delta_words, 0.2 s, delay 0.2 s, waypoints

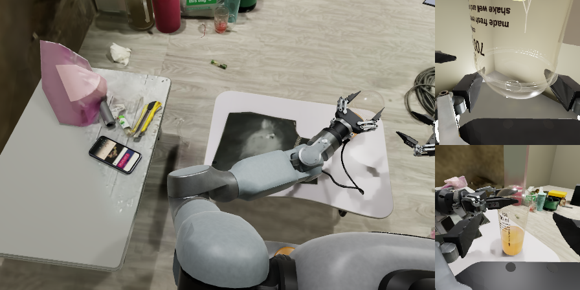R 581 745 483, -74 6 68, 68 0 74, 92. L 503 751 560, 74 -14 66, -67 0 74, 80. Camera 923, 5 88 47, 100 -5 0

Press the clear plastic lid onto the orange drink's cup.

R right 0 tipaway 0 L down 3 away 1 tipaway 0 open 12
